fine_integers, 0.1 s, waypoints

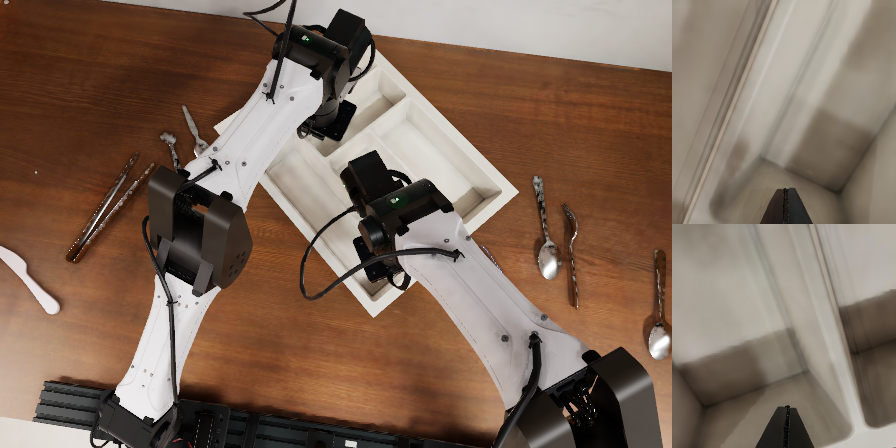R 296 -66 74, 5 -11 -99, 49 -86 11, 0. L 508 87 64, 17 7 -98, -28 -95 -11, 0. Camera 152 6 747, 26 4 -96, 15 -99 0
29610,-6641,7353,29273,7721,255,0,50812,8655,6402,-30074,4461,-2348,0

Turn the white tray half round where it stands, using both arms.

28998,-7947,4553,29179,7625,-156,0,51232,9223,4402,-30098,4445,-2177,0
